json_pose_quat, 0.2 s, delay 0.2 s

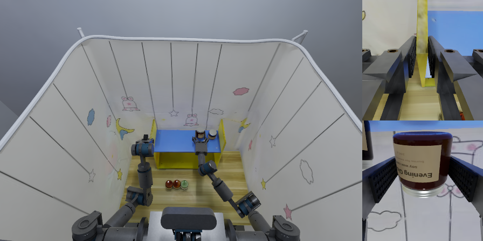R 724 -116 352, 98 -3 -21, 3 100 2, 61. L 608 246 410, 65 -4 -76, -2 -100 4, 14. Camera -46 25 1449, 63 1 -78, 2 -100 1
{"right": {"position": [0.724, -0.116, 0.352], "rotation": [0.628, 0.018, 0.778, -0.004], "gripper": 0.061}, "left": {"position": [0.608, 0.246, 0.410], "rotation": [0.022, 0.938, 0.000, 0.347], "gripper": 0.014}}

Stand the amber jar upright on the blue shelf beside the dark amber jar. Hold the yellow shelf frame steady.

{"right": {"position": [0.721, -0.117, 0.335], "gripper": 0.056}, "left": {"gripper": 0.000}}
